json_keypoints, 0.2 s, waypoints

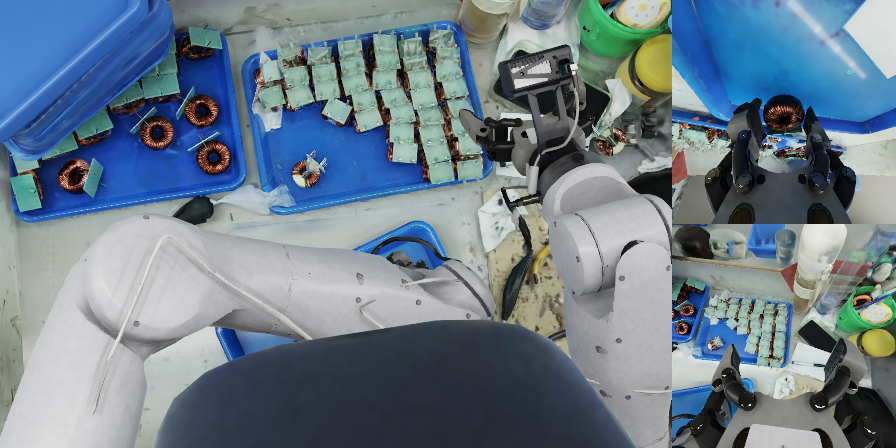R 461 -234 221, 82 13 -56, 17 -99 1, 121. L 274 -68 38, 22 15 -96, -57 82 0, 53. Camera 187 4 1034, 18 -2 -98, -11 -99 0
{"right": {"points": [363.1, -250.0, 287.7, 449.5, -164.7, 220.0, 473.1, -303.3, 221.3]}, "left": {"points": [247.4, -86.1, 153.7, 252.7, -38.2, 37.8, 294.8, -98.2, 38.1]}}

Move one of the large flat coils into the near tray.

{"left": {"points": [246.3, -86.2, 137.3, 260.6, -52.8, 21.4, 282.5, -83.8, 21.4]}}
